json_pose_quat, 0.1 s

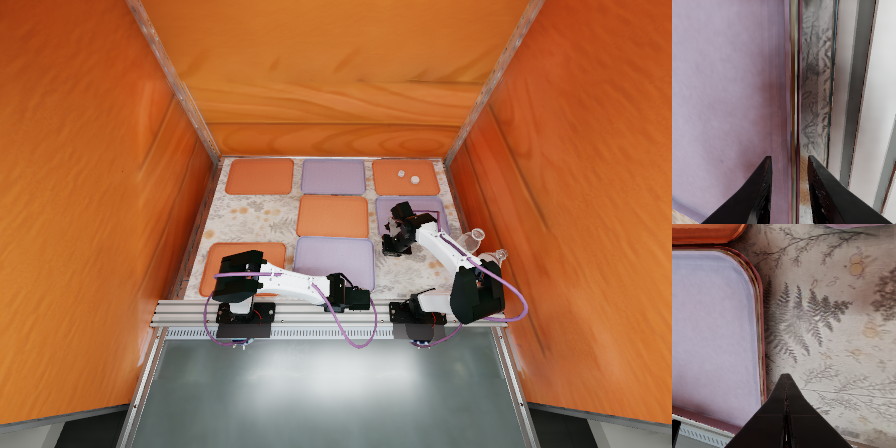R 200 -198 83, 3 27 -96, 0 -96 -28, 0. L 60 -9 57, 37 -3 -93, -93 5 -37, 22. Camera -176 4 944, 50 -2 -86, 0 -100 2
{"right": {"position": [0.200, -0.198, 0.083], "rotation": [0.139, -0.990, 0.003, -0.016], "gripper": 0.000}, "left": {"position": [0.060, -0.009, 0.057], "rotation": [0.129, -0.674, 0.714, -0.141], "gripper": 0.022}}

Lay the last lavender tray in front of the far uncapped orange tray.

{"right": {"rotation": [0.138, -0.990, 0.003, -0.016]}, "left": {"position": [0.063, -0.003, 0.053], "rotation": [0.134, -0.678, 0.710, -0.136]}}
